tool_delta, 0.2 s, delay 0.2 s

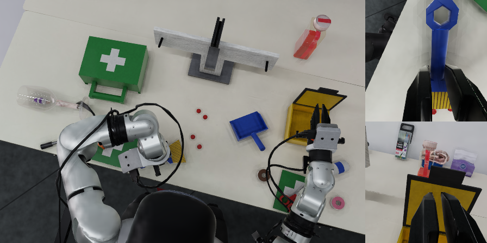R 325 798 242, 11 3 99, 98 -15 -10, 6. L -58 907 144, 2 100 1, -33 -1 94, 14. Camera 940, 0 97 26, 100 0 0

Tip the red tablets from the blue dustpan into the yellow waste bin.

R495468502530492448523 L501498498501500500486
